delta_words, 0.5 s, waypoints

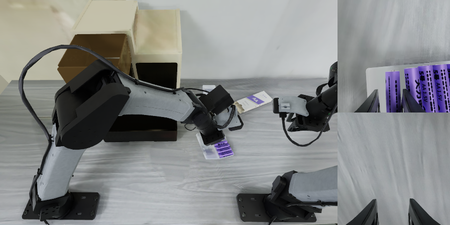R 386 469 303, -10 98 15, 21 -12 97, 31. L 168 553 306, 50 86 9, 18 0 -98, 24. Camera 573, -1 80 60, 100 1 0

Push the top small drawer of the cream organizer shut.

R tipaway 0 open 1 L right 4 up 27 tipright 1 close 3
